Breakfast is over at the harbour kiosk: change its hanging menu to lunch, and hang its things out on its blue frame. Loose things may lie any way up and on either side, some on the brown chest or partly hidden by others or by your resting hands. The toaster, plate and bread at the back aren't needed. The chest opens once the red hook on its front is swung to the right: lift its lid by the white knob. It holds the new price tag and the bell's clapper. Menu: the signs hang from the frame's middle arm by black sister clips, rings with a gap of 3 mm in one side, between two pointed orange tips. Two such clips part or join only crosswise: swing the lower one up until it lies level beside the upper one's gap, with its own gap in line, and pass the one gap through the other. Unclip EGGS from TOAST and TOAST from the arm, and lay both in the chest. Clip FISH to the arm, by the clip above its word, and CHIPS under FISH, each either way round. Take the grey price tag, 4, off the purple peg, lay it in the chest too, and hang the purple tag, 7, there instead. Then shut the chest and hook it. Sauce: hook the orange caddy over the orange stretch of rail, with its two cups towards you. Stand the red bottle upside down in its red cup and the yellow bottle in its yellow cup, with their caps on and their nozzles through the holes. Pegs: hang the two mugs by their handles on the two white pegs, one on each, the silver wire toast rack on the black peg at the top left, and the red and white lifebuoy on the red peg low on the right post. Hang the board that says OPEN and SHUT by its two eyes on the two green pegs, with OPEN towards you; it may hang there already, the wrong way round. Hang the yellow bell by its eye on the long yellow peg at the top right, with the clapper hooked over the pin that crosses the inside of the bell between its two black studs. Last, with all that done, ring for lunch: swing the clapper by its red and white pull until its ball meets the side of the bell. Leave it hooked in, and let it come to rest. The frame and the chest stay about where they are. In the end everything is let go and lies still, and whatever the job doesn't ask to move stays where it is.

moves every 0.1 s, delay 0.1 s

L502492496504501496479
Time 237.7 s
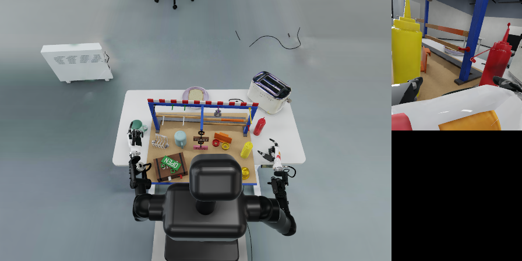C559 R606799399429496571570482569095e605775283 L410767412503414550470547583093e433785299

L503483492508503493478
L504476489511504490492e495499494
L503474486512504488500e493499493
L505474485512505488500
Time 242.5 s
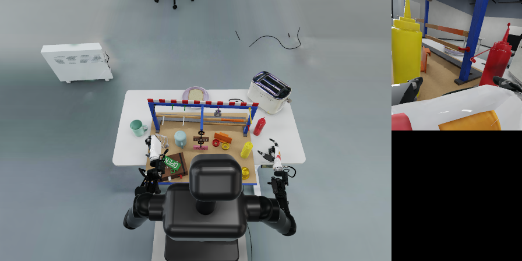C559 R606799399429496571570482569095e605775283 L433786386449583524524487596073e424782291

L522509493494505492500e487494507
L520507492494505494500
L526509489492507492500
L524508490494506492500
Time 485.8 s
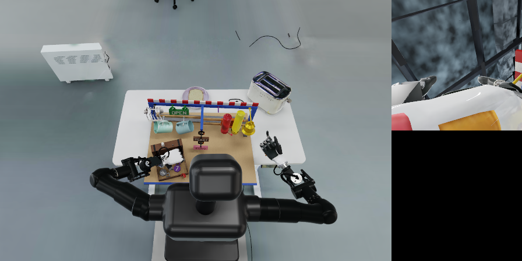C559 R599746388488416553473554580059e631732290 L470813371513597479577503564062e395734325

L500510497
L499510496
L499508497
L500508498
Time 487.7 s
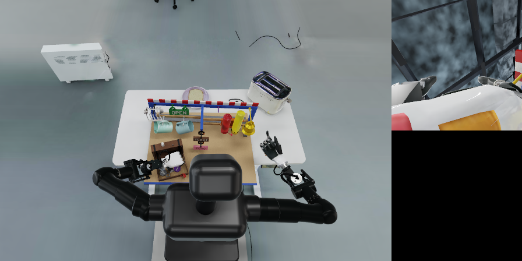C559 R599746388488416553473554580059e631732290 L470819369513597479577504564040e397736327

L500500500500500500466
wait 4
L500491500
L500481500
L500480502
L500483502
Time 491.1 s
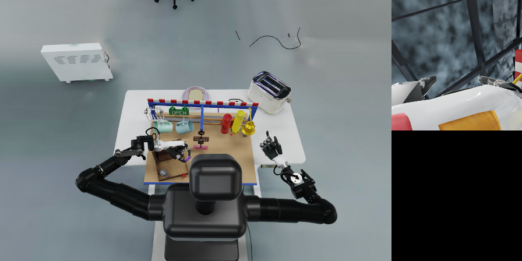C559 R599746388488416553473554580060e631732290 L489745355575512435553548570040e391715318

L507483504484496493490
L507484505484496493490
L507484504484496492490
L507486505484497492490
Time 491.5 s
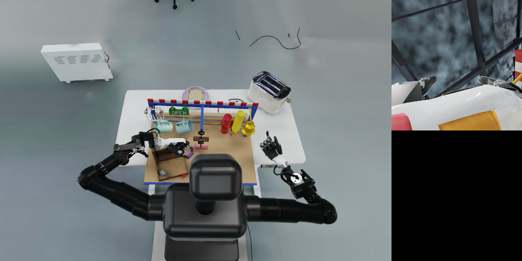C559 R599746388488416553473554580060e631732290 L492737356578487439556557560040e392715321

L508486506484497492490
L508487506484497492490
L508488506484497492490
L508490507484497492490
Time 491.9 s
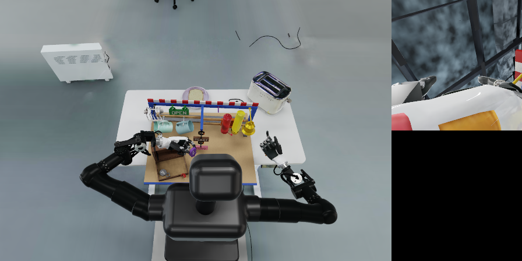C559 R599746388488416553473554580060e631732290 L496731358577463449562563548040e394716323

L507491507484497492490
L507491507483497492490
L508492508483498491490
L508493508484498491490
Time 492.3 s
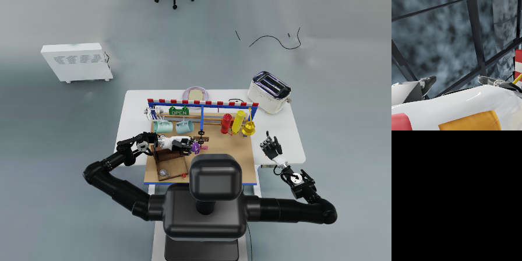C559 R599746388488416553473554580060e631732290 L498727361573444461568564536040e395718326

L508493508484498491490
L508493508484498491490
L509495509483498492490
L505498505490498496490
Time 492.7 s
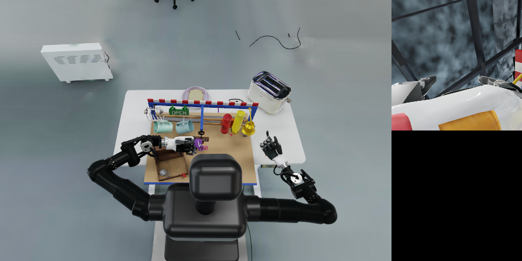C559 R599746388488416553473554580060e631732290 L502723364565427478576561523040e397721329

L501501501e500507500
Le500506500
hold
hold
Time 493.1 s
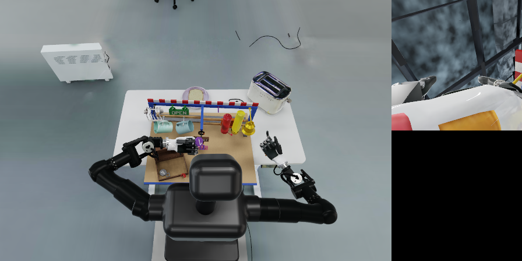C559 R599746388488416553473554580060e631732290 L502723365564425483577560521040e397724330

hold
L504498504493500496490
L508495508486499492490
L509496509484498490490
L508497509484498490490
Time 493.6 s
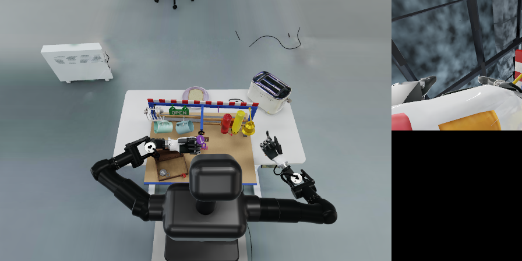C559 R599746388488416553473554580060e631732290 L505721367556417496583555513040e399727332

L508499509483499491490
L509499509484499491490
L509499509484498490490
L509500510483498490490
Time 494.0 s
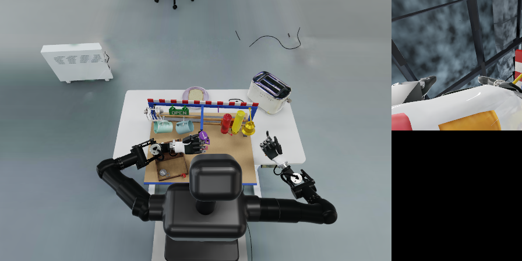C559 R599746388488416553473554580060e631732290 L508719371543411518590544503040e402732335

L509501510483499491490
L509501510484499491490
L508502510484498490490e512523504
L508502511484498490490e513524503
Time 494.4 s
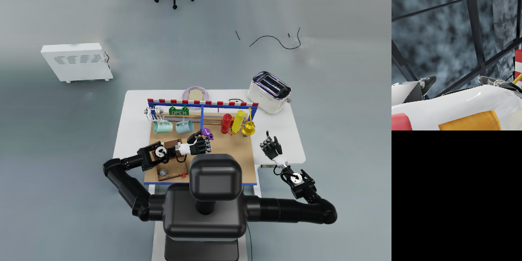C559 R599746388488416553473554580060e631732290 L512720376530413540595531496040e407739338

L508503512484498490490
L509504512484498490490
L508505513484498490490
L508506513484498490490
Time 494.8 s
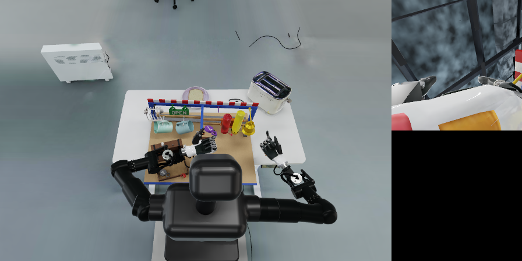C559 R599746388488416553473554580060e631732290 L516721381516422561599515493040e413747340

L508507514484498490490
L508508515483498490490
L507509516483498491490
L507509515484498491490
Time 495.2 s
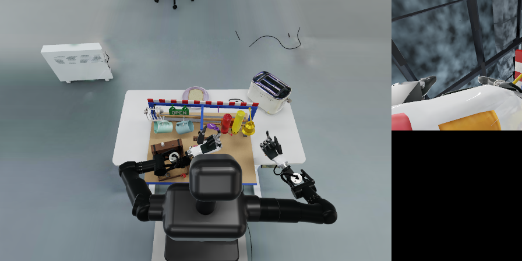C559 R599746388488416553473554580060e631732290 L519724386506436576600502494040e420754341

L507511516484497490490e520521496
L507512517483497490490e522522495
L506515519483497491490
L506515519484497491490
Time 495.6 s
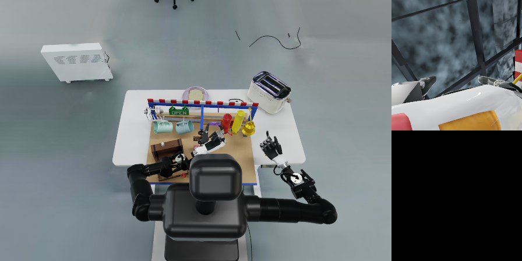C559 R599746388488416553473554580060e631732290 L522730394494458591599485499040e429762340

L506517519483497491490
L506518520483497492490
L505520521483497492490
L505522522483496492490
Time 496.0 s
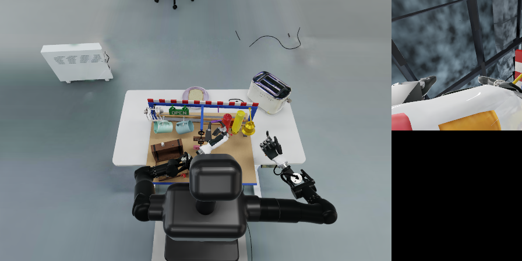C559 R599746388488416553473554580060e631732290 L525736401488480597597475507040e436766339

L505524523483496492490
L504523521484497493490
L501515514490498496490e507496505
L501512512492498497490e504494507
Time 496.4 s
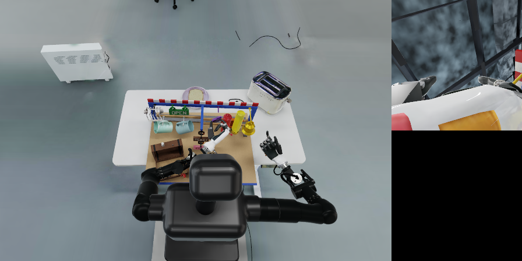C559 R599746388488416553473554580060e631732290 L527746409483506598593467518040e444768339

L502511512493498497490
L502511511493499497490
L500509509494499497490
L499505506497499498490
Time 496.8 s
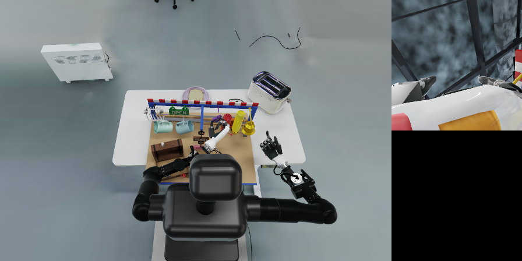C559 R599746388488416553473554580060e631732290 L528750413482515597591466522040e446767340

L500505504498499499490e499491508
L500506505497499499490e498490509
L500504506498499500490
L499505506497499499490
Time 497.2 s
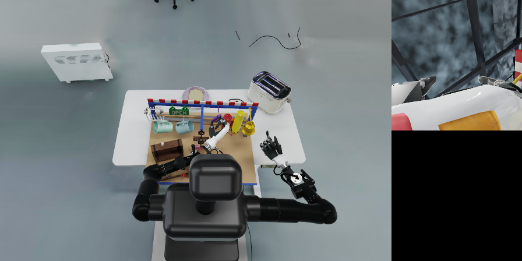C559 R599746388488416553473554580060e631732290 L528753415481520596591465525040e446765342

L500506506497499498490
L500504505497499499490
L499503502e498493506
Le497493506
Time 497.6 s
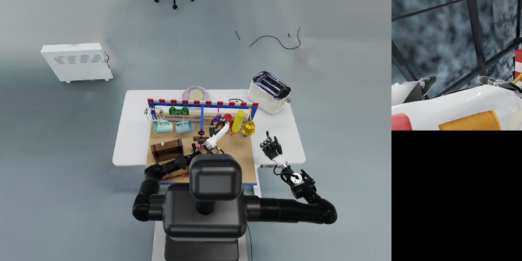C559 R599746388488416553473554580060e631732290 L528755417481525595590465527040e447765342

hold
hold
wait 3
L499500507
L499500512500501501490
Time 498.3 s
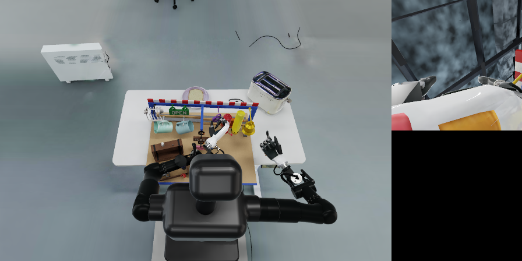C559 R599746388488416553473554580060e631732290 L528754417481524595590465527040e447763344

L499500515
L499499514501501501490
L499500509
L500499507
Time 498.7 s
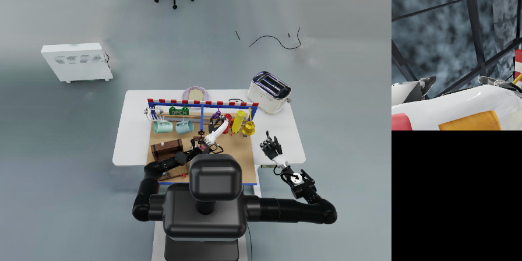C559 R599746388488416553473554580060e631732290 L528754422482523596591466525040e447762345

L501499508
L501499508
L501499506
L500502505
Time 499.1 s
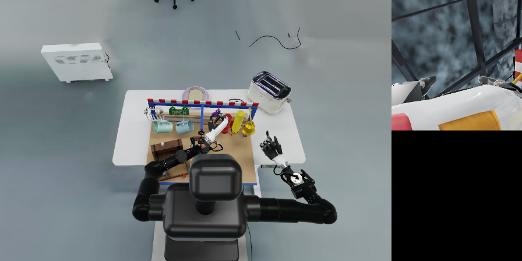C559 R599746388488416553473554580060e631732290 L527755425482523596591466525040e448761345

L499504505
L499503503
hold
hold
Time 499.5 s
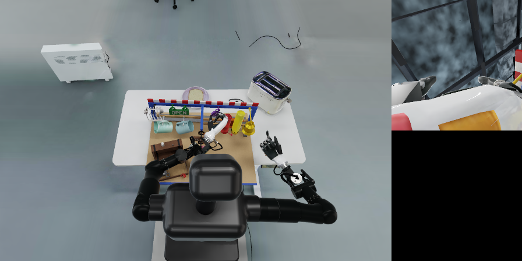C559 R599746388488416553473554580060e631732290 L527755427482523596591466525040e448761345

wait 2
L500501500500500500533
L500501500500500500533
L500500500500500500521
L500500500500500500505
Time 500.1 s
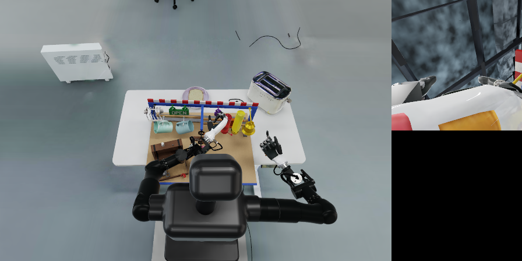C559 R599746388488416553473554580060e631732290 L527755427482523596591466525060e448761345

hold
hold
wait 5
R492505499501500494474 L503497487
R483510497502500489474 L505494474
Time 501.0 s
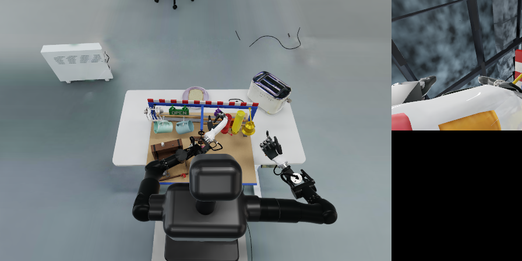C559 R598746388484416552475555580052e631732290 L527755425481523596590466526061e448761345

R477514496502500487490 L501482477501499500500
R474516496502500485500 L494471488502496500500
R483511498501500490500 L495475496503497499500
R485509499501500492500 L493475500503497499500
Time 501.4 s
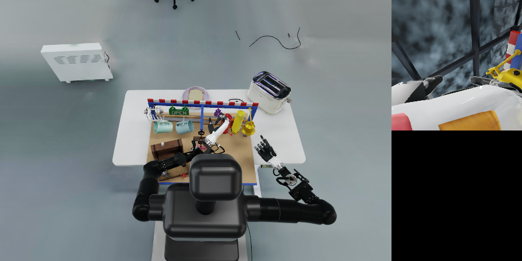C559 R589752386469419550485556581039e630734289 L527747418479521595590465528061e446759346

R482512499501500490500e498510496 L486471502503494500500e494483510
R480513498502500490500e498512496 L485464502504494500500e494480512
R488508499502501493500 L492476501503497501500
R487509500501501493500 L487478501504496500500
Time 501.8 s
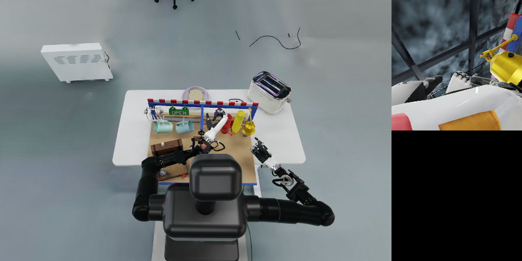C559 R582756386459423548493556583039e630737289 L523737419472518594588465533061e445755349

R481513500501500490500 L480474501504494501500
R478513499502500489500 L478469501504493501500
R486507500502500493500 L486478501504496500500
R486508501501500494500 L483482500504496501500
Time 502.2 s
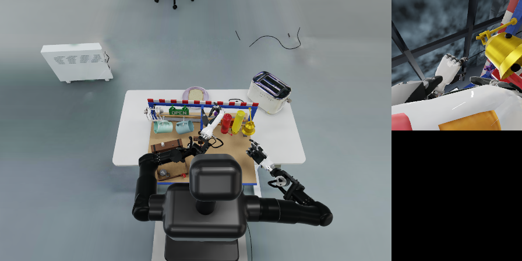C559 R575762385448429547501555584039e629740289 L515727420465513593585464537061e442750351

R481513501501500490500 L474481500504494502500
R478513501502499489500 L471477499505493502500
R486507501501499493500 L481484499503495501500
R486507502501500493500 L479487498503496502500
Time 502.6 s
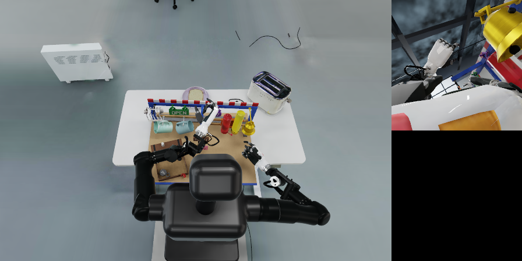C559 R568767385439436546508553585039e628743290 L506720419457507590583464542061e436746352

R481512502501500490500 L471487497504494503500
R478513502502499490500 L466486497505493503500
R485508501501499493500 L479491497504496502500e487502495
R485508502501500493500 L477495496503496503500e486505493
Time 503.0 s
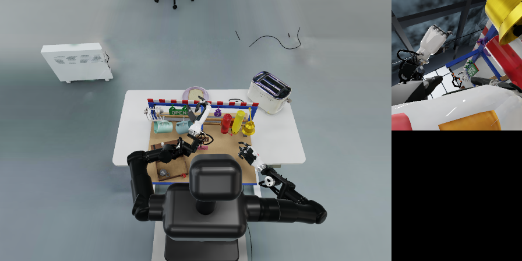C559 R561772386431444545515550585039e627747292 L495714418450500587581464547061e429743351

R481512503501499490500 L469498495503494504500
R478513503501499489500 L464495495504493505500
R485507502501499493500 L477498496502496503500
R484507502501499493500 L477501495503496503500
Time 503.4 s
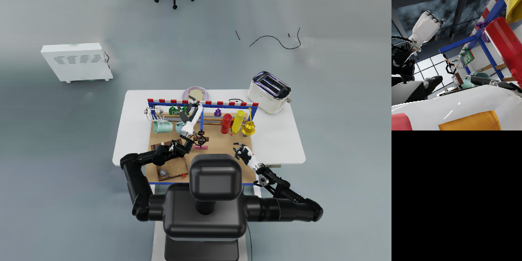C559 R555777387423453544521546586039e625750295 L484713416444493583579466551061e421743347

R481512504502499489500 L469502492504494505500
R478512503502499489500 L464503491503493506500
R485507502501499493500 L477503494502496504500e484507486
R484507503500499493500 L477505494502496504500e485510484
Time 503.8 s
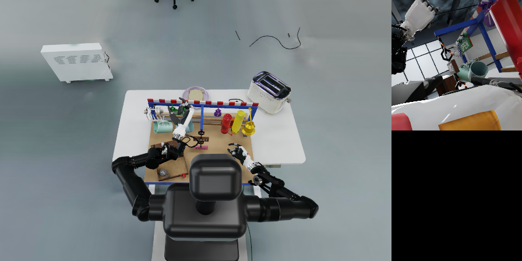C559 R548782388417464543527541587039e623754299 L472713413439485578577469555061e413742342

R481512505501499490500 L470508491502495505500
R477512505502499490500e488515513 L466509489503494507500
R486508504501500493500e491512507 L478506492502496505500
R486509504501500493500 L478509492501495505500
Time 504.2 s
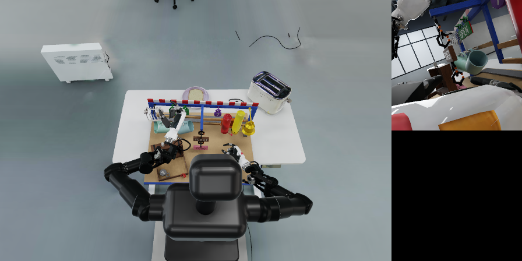C559 R540787389412476542532536588039e619758304 L460716409435477572576473560062e404744333

R481513506502499490500 L472510488503494506500e483506476
R477515506501499489500 L468515487503494508500e481507471
R485509505501500492500 L479512492501496505500
R486507505501499494500e487513506 L480513491500495505500
